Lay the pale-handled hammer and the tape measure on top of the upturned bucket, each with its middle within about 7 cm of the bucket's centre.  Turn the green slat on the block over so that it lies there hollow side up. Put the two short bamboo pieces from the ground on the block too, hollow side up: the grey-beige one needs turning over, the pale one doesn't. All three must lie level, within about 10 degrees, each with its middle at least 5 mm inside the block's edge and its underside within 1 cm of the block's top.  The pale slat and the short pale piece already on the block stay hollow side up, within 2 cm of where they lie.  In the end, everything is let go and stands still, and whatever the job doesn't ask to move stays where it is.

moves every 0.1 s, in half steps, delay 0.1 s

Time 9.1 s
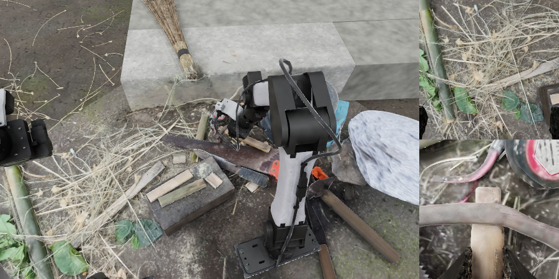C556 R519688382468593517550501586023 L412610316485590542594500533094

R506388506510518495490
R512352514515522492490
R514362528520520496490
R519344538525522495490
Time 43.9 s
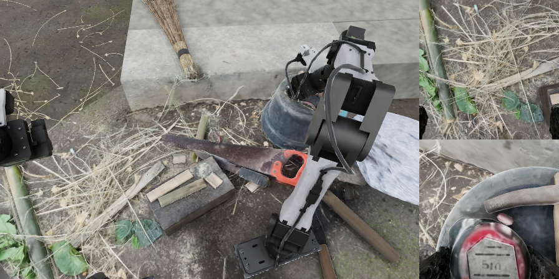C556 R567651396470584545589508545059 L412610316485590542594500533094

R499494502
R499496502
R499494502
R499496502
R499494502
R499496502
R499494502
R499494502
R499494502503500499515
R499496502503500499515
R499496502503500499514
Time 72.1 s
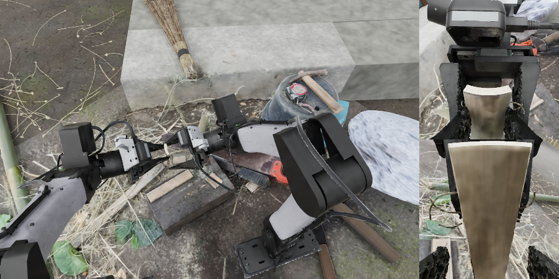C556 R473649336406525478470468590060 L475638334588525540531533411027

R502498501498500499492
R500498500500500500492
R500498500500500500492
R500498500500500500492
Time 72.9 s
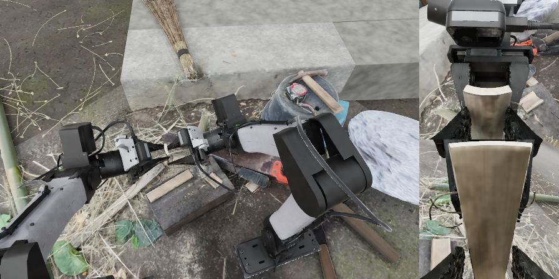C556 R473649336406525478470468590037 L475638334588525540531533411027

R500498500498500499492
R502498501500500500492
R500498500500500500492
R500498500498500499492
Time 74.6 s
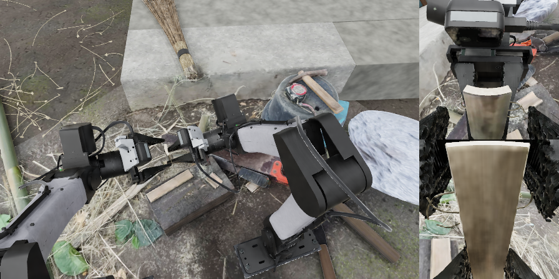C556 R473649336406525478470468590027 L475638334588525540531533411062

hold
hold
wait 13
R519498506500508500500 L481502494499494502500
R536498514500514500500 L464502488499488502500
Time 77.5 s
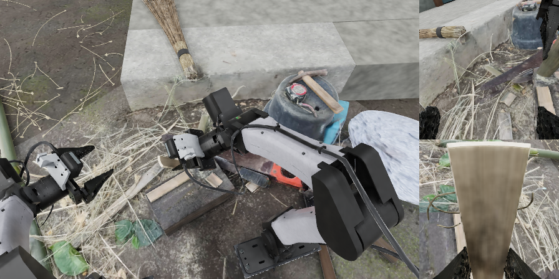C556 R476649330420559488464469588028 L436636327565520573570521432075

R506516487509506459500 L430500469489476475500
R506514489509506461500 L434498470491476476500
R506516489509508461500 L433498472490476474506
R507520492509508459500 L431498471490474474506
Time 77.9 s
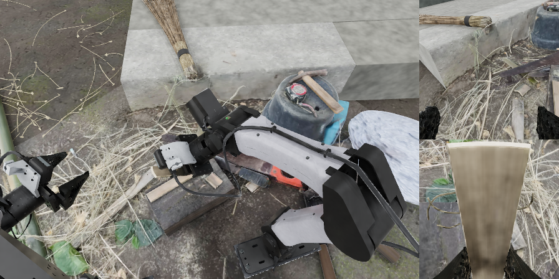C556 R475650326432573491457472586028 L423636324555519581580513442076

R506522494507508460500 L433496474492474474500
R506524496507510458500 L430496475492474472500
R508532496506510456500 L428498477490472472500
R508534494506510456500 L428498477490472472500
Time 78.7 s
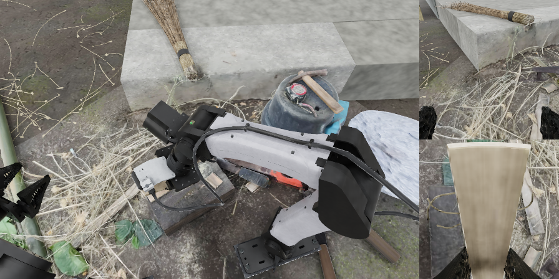C556 R473653319464593499447481583028 L402635319537519591592502462080

R516542490516510438500 L502504494497496482500
R518540491518510437500 L502504494497496482500
R521542492518510437500 L502504494497496484500
R523542493518510437500 L502504494499498485500
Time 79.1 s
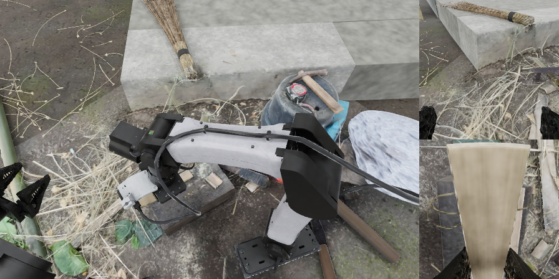C556 R471658315489599505443490581028 L402635319537519591592500462080

R527544496517510440500 L502504494499498485500
R527544496518508445500 L502504494499498485500
R529548501513508460500 L502504494498498487500
R528546505509506471500 L502502494500496487500
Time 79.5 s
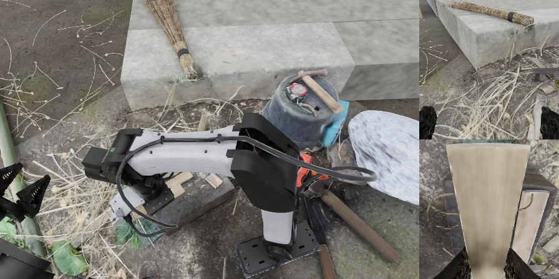C556 R470663312512599510442498582028 L402635319538519591592499462080

R527542509509506480500 L502502494500496487500
R525540508506504483500 L502504494500498487500
R525546506506502483500 L502504494499498489500
R522548505505500485500 L502504494499498489500
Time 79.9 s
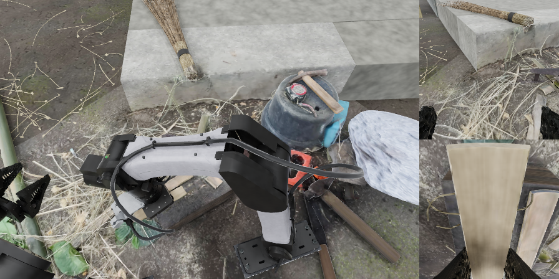C556 R471665312516598512444499583028 L402635319538519591592499462080

R517550506504500487500 L502502494499496489500
R515548507504500487500 L502502494499496489500
R515548507504500487500 L502504494499498489500
R515548507504500487500 L502504494499498489500
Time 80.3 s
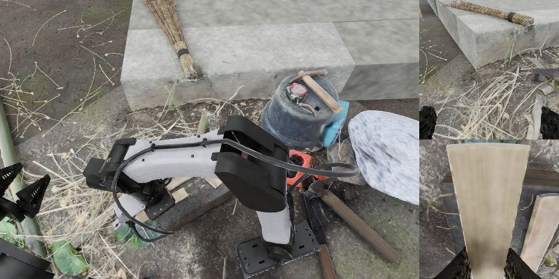C556 R472668312517598512444499583028 L402635319538519591593498462080

R517542506504500487500 L502502494499498489500
R517536506504502487500 L502504494499498489500
R517532506504500487500 L502502494499498489500
R517532506504500487500 L502504494499496489500
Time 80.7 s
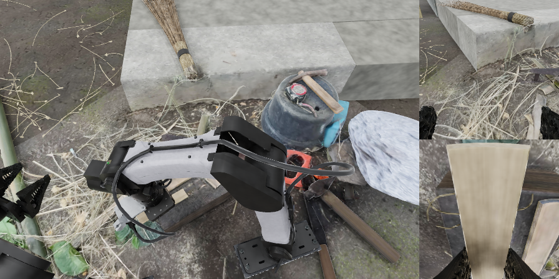C556 R471670312517598512444499583028 L402635319538519591592499462080

R517532506504500487500 L502502494499496489500
R517532506504500487500 L502504494499498489500
R519530506504500487500 L502504494501498490500
R519530506504500487500 L502504494499498489500
R520530504504500487500 L502502494499498489500
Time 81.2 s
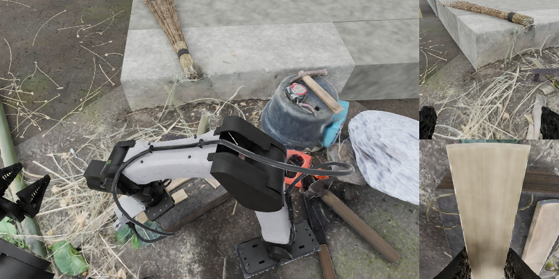C556 R471670312517598512444499583028 L402635319538519591592498462080

R520532504504500487500 L502504494499498489500
R519530506504500487500 L502504494499496489500
R519530506504500487500 L502504494499496489500
R519530506504500487500 L502504494499498489500
R519530506504500487500 L502504494499498489500
R521538507504500487500 L502502494499498489500
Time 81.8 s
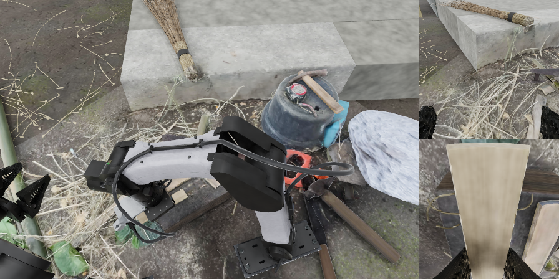C556 R471670312517598512444499583028 L402635319538519591593498462080

R520540504504500489500 L502504494499498489500
R513534504502500492500 L502502494499498489500
R507526504 L502504494499498489500
R504522506 L502504494499496489500
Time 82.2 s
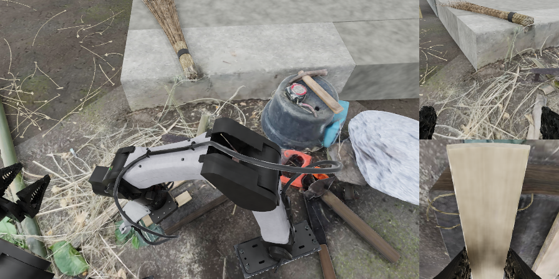C556 R474675312521597513444501583028 L402635319538519591592499462080

R507524504 L502502494499496489500
R507524504 L502504494499496489500
R507522504 L502504494499498489500
R507520504 L502504494501498490500
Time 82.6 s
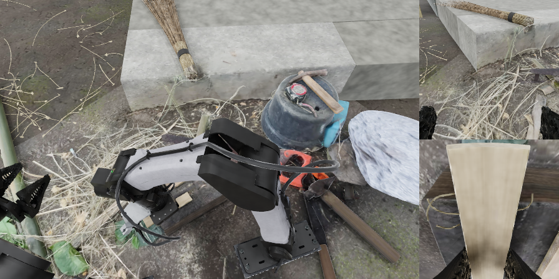C556 R474677312521597513444501583028 L402635319538519591593498462080

R507518504 L502504494499498489500
R507518504 L502504494499498489500
R507518504 L502504494499498489500
R507518504 L502504494499498489500
R507518504 L502504494499498489500
R507518504 L502504494499498489500
R507516504 L502504494500496487500
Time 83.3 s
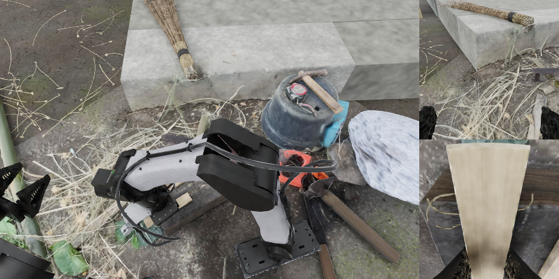C556 R474678312521597513444501583028 L402635319538519591592499462080

R507516504 L502504494500496487500
R507516504 L502504494500496487500
R507516504 L502504494499498489500
R507516504 L502504494499498489500
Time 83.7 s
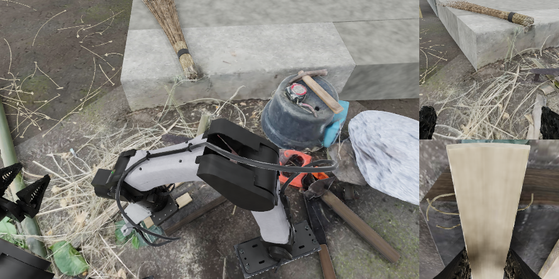C556 R474678312521597513444501583028 L402635319538519591593498462080

R507516504 L502504494499498489500
R507516504 L502504494499498489500
R507516504 L502504494499498489500
R507516504501502496514 L502504494499498489500
R507516504501502496513 L502504494500496487500
R504516506503502499509 L502504494500496487500
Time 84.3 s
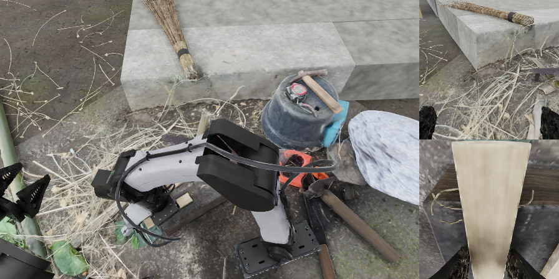C556 R474678312522597513443502582035 L402635319538519591592499462080

R503516509 L502504494500496487500
R501518511 L502504494499498489500
R501518509 L502504494499498489500
R503516509 L502504494499498489500
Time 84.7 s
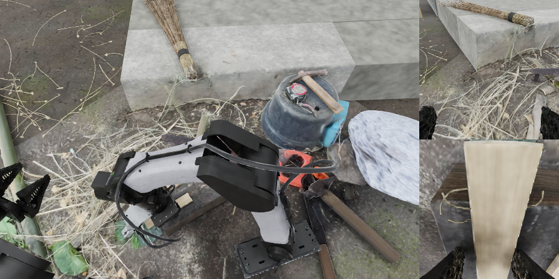C556 R475678311522597513443502582039 L402635319538519591593498462080

R503516509 L502504494499498489500
R503516509 L502504494499498489500
R503516509 L502504494499498489500
R503516509 L502504494499496489500
R503516509 L502504494500496487500
R503516509 L502504494499498489500
R503516509 L502504494499498489500
R503516509 L502504494499498489500
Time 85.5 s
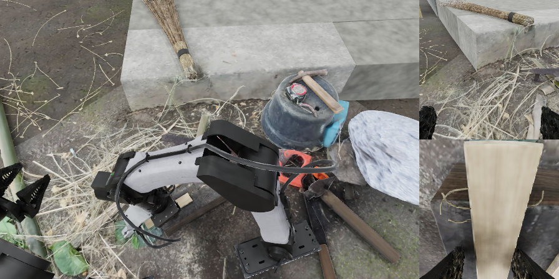C556 R475678311522597513443502582039 L402635319538519591593499462080

R503516509 L502504494499498489500
R503516509 L502504494499498489500
R503516509 L502504494499498489500
R503516509 L502504494499498489500
R502498507 L502504494500496487500
R503480505 L502504494500496487500
R500466506505518504500 L502504494500496487500
R498454506506532506500 L502504494499498489500
R498438506507546511500 L502504494499498489500
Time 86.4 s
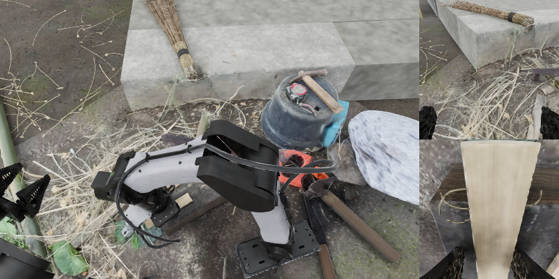C556 R474677311522597513446501584040 L402635319538519591593498462080

R501424504508552513500 L502504494499498489500
R515428507508556513500 L502504494499498489500
R527434507506560514500 L502504494499498489500
R539448510506560514500 L502504494499498489500
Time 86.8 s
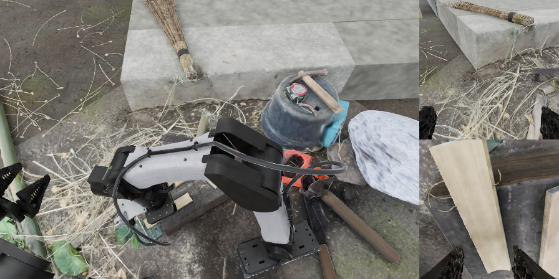C556 R474672312520597513465494594040 L402635319538519591593499462080

R548462509504560514500 L502504494500498487500
R556474508503560511500 L502504494500496487500
R553480507504560514500 L502502494499496489500
R544480506503560516505 L501500496499498489500
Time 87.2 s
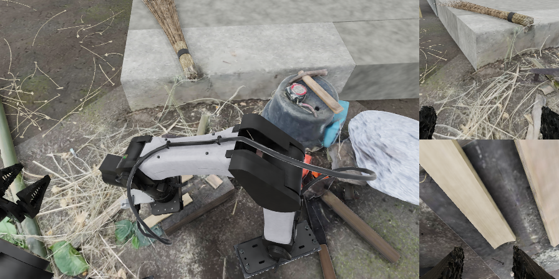C556 R480669315519597513493488599040 L402635319538519591593498462080

R538480506505560518505 L501502496501498492500
R531482508506560521500 L501500496501498492500
R533484509505560523500 L501500496501498492500
R531486508505558523500 L501500496501498492500
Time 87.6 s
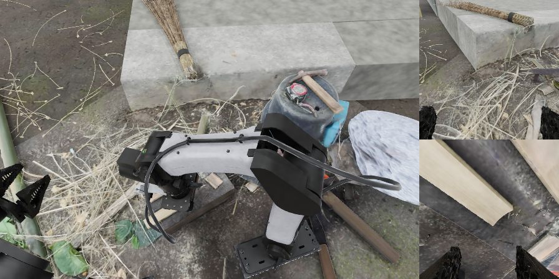C556 R488668316518598512521485597044 L402635319538518591593497462080

R530484510505558523500 L503502497501498492500
R529484509507558523500 L501502496501498492500
R529486509507558523500 L501502496501498492500
R530486510507558523500 L501500496501498492500
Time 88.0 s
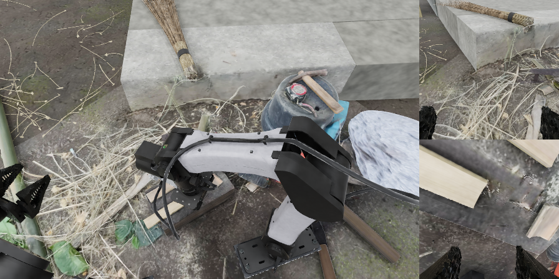C556 R495668318515598512547483587044 L402635319538518591593497462080

R530486512507558523500 L501502496501498492500
R529488514507558523500 L501502496501498492500
R528488511508558521500 L501502496501498492500
R528488511508558521505 L501502496501498492500
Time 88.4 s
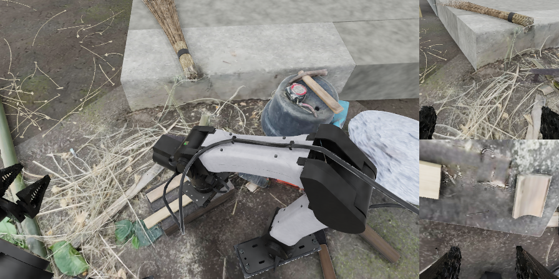C556 R501668320511599513570483570044 L402635319538518591593497462080

R528488511508558521505 L501500496501498492500
R529490514508558521500 L503502497501498492500
R529490514508558521500 L503502497499498491500
R530490512508558521500 L503504497498498493500
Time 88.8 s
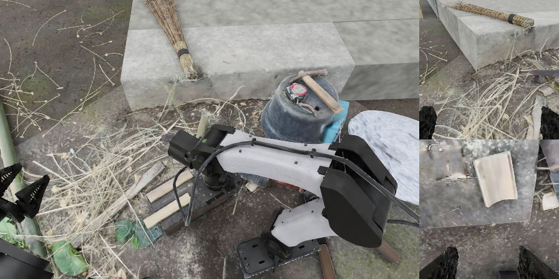C556 R507668321509599514587486547048 L402635319537518591593497463080

R530490512510556522500 L503504497498498493500
R530490512510556522500 L503504497498498493500
R531490514510556522500 L503504497498498493500
R530490516510556522500 L505504497498498493500
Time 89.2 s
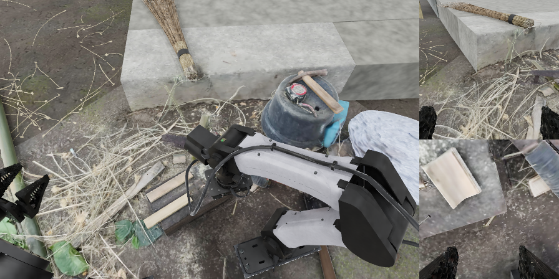C556 R514668323507599516597490521048 L402635319537518591593497463080

R530490516510556522500 L505504497498498493500
R529490514510554522500 L505504497
R527492513510554520500 L503504497
R527496515510554520505 L503502497
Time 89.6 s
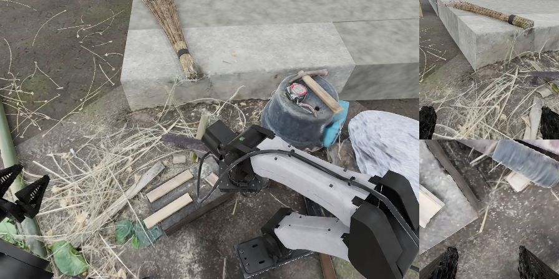C556 R520668325505598518600496493048 L402635319537518591593494463080

R526498517510554520505 L503502497
R525504519510554520500 L505502497
R521506519512552521500 L505502497
R516516522511536518500 L505502497
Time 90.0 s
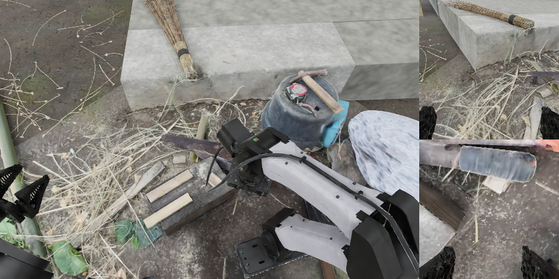C556 R527669326506598519594501466053 L402635319537518591593494463080

R513524525510520514500 L504502499
R503530528509508511500 L505502497
R497528528509502511500 L505502497
R493526529508498509500 L505502497
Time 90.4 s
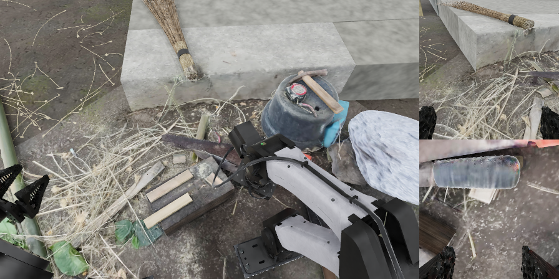C556 R531675327506598520588505453053 L402635319537518591593494463080

R489516526508496509500 L505502497
R490512524508496507500 L505504497
R491510522508496507500 L503502499
R494512519506496506500
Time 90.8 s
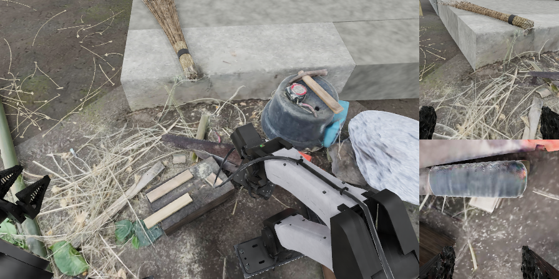C556 R531679329505598521588506453053 L402635319537517591593493463080

R494512519504496506500
R493506517506496506500
R493506517506498506500
R493506515506498506500
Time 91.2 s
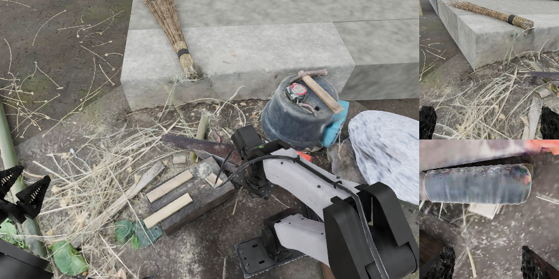C556 R531681330504598521588506454053 L402635319537517591593493463080

R493504515504498506500
R494500513504498506500
R494496513504498506500
R494496511504498506500
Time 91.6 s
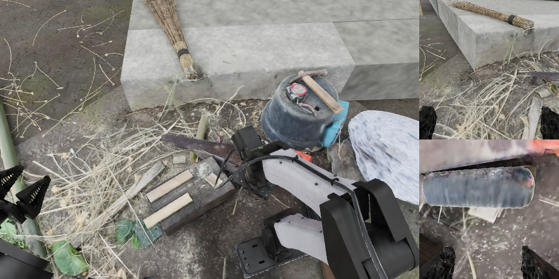C556 R531683331504598522588506454053 L402636319537517591593493464080

R493496508504498506500
R493496508503498505500
R493496508503498505500
R493494508503498505500
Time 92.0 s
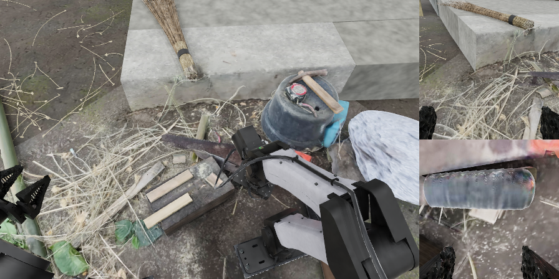C556 R531683331504598522588507454053 L402635319537517591593494464080

R493494508504498506500
R493494508504498506500
R493494508504498506500
R493494508504498506500
R493494508504498506500
R495494509504498506500
R496494507
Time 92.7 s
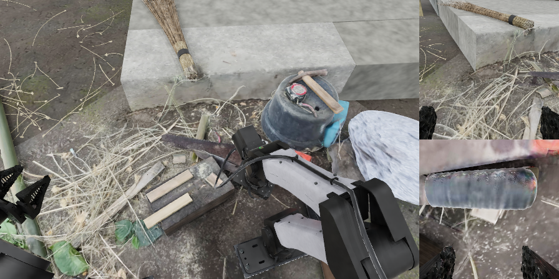C556 R531683331503598522589507454053 L402635319537517591593494464080

R496494505
R497496503
R497496503
R499512510499500502500
R501528517497500503500
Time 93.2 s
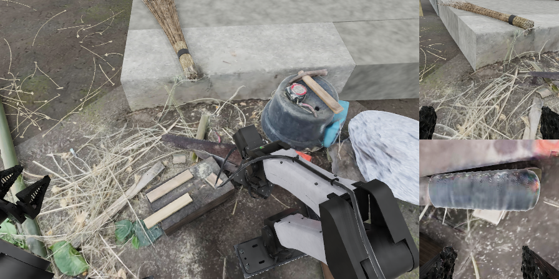C556 R531683332502597522589509454053 L402635319537517591593494464080

R501528515
R499530516496500505500
R496524520498498506500
R496526520
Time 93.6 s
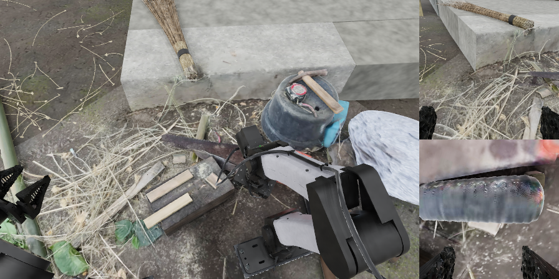C556 R532687333502598519588508453053 L402635319537517591593494464080

R495526515
R496520513
R498518512
R499516508
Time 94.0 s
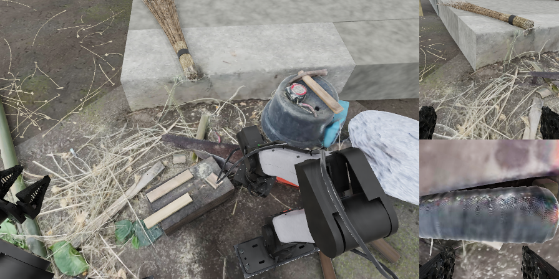C556 R531691335501598518588508453053 L402635319537517591593494464080

R498516506
R499514504
R499512504
R499512502
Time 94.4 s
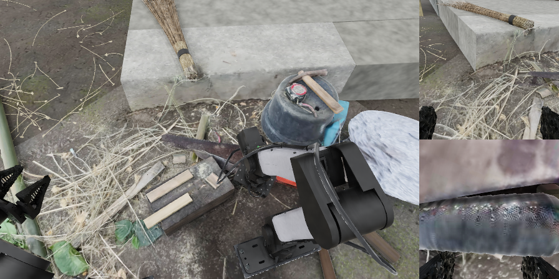C556 R531693336500598519588509454053 L402635319537517591593494464080

R499510502
R499508502
R499504504
R499504502
